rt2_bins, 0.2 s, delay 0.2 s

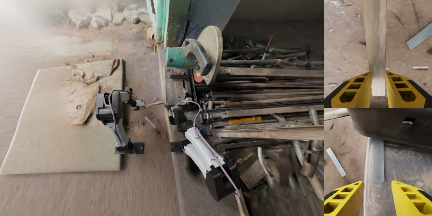R 217 -136 186, 45 9 -89, 20 -98 0, 44. L 351 174 74, 2 -30 -95, -99 -10 1, 21. Camera 39 -5 886, 35 -5 -94, -2 -100 4

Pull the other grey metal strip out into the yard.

0 132 129 120 128 127 128 135 128 128 128 128 128 128 255
